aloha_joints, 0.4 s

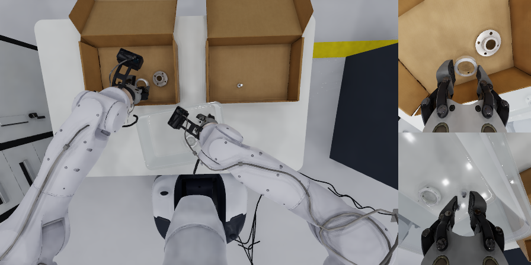R joints -19 -70 -9 -76 -13 3 58, 450 -37 41, 13 20 -97, 84 -55 0, 22. L joints 22 -67 -2 -51 11 6 -54, 590 169 43, 30 -14 -94, -39 -92 1, 47. Camera 546 -31 710, -19 0 -98, -3 -100 1
[0.386, -1.172, -0.043, -0.886, 0.195, 0.107, -0.943, 0.43, -0.338, -1.218, -0.154, -1.331, -0.234, 0.048, 1.014, 0.20]

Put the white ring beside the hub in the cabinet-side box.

[0.406, -1.195, -0.036, -0.841, 0.201, 0.089, -0.919, 0.01, -0.359, -1.228, -0.164, -1.303, -0.245, 0.038, 0.990, 0.20]
